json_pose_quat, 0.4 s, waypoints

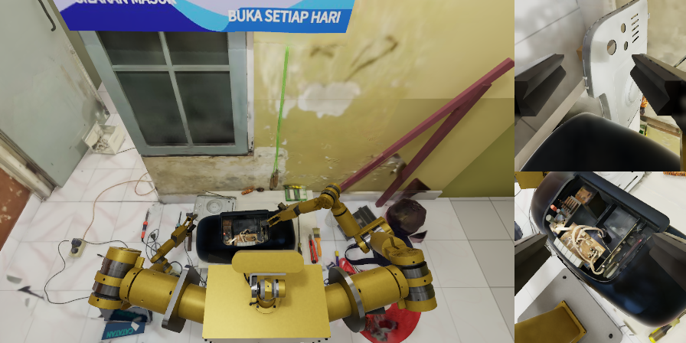R 403 -42 514, 18 57 -80, 69 -65 -31, 91. L 533 394 200, 77 -34 -54, 50 -20 84, 64. Camera -183 32 1787, 56 -1 -83, -1 -100 1
{"right": {"position": [0.403, -0.042, 0.514], "rotation": [0.247, -0.888, -0.335, -0.195], "gripper": 0.091}, "left": {"position": [0.533, 0.394, 0.200], "rotation": [0.404, 0.731, 0.485, 0.261], "gripper": 0.064}}

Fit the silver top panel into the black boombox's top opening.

{"right": {"rotation": [0.246, -0.888, -0.336, -0.195]}, "left": {"position": [0.552, 0.387, 0.193], "rotation": [0.399, 0.737, 0.481, 0.258], "gripper": 0.047}}
